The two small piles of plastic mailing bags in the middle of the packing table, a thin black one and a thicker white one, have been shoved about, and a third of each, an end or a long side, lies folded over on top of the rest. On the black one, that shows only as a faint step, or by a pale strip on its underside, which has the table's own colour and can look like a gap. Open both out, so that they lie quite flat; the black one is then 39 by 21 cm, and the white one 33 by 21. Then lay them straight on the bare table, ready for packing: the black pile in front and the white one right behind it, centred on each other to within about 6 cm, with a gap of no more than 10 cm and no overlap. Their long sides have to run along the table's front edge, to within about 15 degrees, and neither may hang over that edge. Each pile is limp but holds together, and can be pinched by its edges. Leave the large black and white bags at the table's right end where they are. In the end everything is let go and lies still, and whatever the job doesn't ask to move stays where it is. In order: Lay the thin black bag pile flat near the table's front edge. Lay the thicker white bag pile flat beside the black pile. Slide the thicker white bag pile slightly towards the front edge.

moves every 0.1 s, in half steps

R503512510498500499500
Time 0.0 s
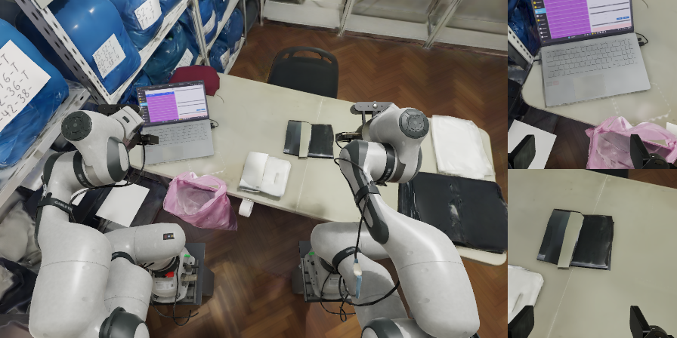C563 R591695380498588548600502500089e583644229 L404694377498588547600502500090e428643227

R505522517496502501500
R512554543489504500492
R520582569483506500492
R529616596476510502487
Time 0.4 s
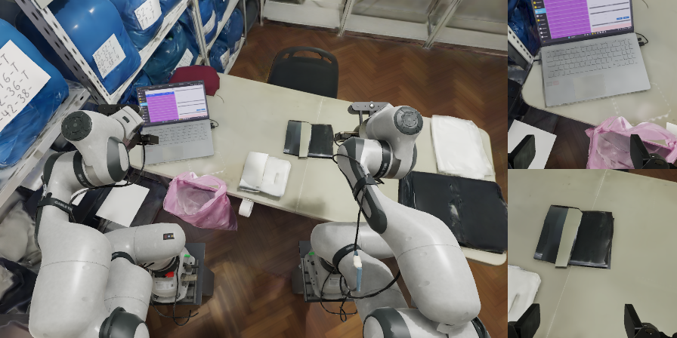C563 R592702384498590544600502499080e583638237 L404694377498588547600502500090e428643227

R537640615470512502493
R540652629465514502487
R543654639463514502493
R540654647463512502487
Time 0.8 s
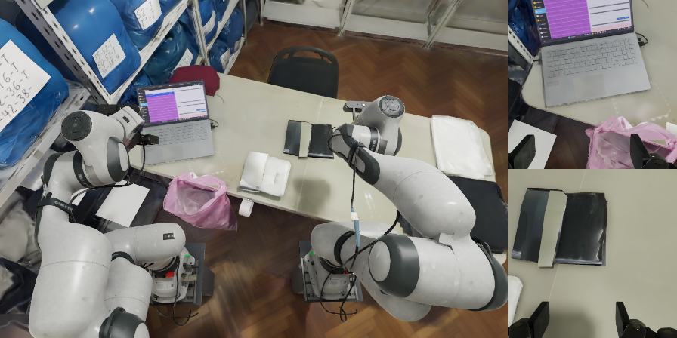C563 R597723398499595531600503493065e584621267 L404694377498588547600502500090e428643227

R539656650463512502493
R538656652464512500486
R540656653466512500492
R541656651468512501487
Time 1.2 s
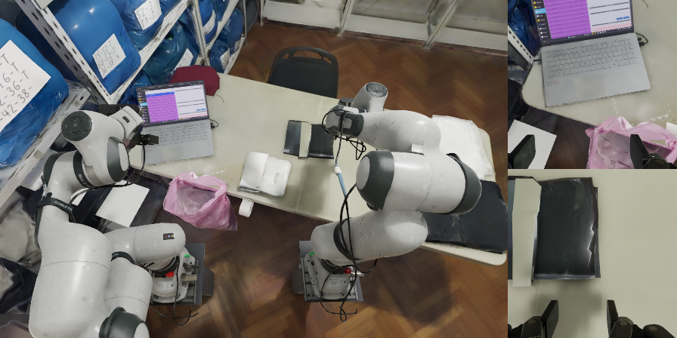C563 R601745415500599513599502485049e584618307 L404694377498588547600502500090e428643227

R540658647468510501493
R534650623475506499493
R528640604481502500500
R520616575489500502500
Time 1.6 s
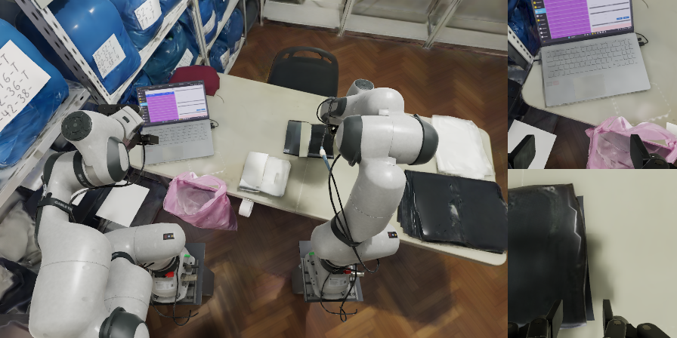C563 R606768430501600501598499481042e582630337 L404694377498588547600502500090e428643227

R511594557495500502500
R508560543
R507536534
R503514527
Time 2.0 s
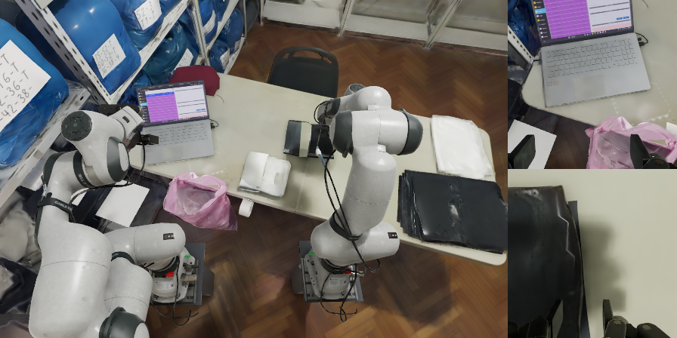C563 R607779434502600498598498480042e582638347 L404694377498588547600502500090e428643227

R503502522
R501496520
R500494517
R500496517
